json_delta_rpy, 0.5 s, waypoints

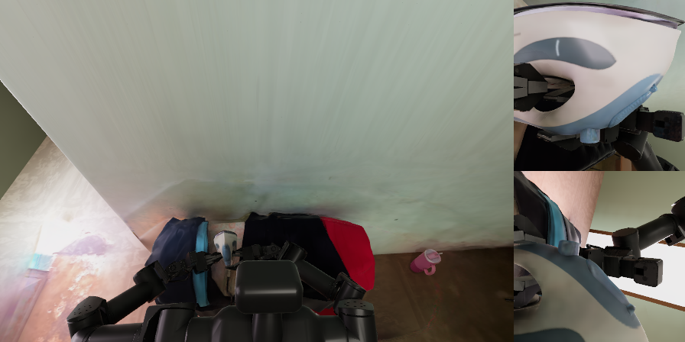R 317 146 103, -16 97 -18, 96 20 21, 37. L 344 182 95, 40 -87 -30, -92 -36 -17, 0. Camera -64 31 1183, 64 -1 -77, 0 -100 1

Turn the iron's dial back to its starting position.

{"right": {"position": {"x": -4.1, "y": 1.0, "z": -2.2}, "rotation": {"roll": -0.2, "pitch": 0.6, "yaw": 0.5}, "grip": 0.00}, "left": {"position": {"x": 7.0, "y": 1.5, "z": 21.3}, "rotation": {"roll": -5.3, "pitch": -0.6, "yaw": 0.5}}}
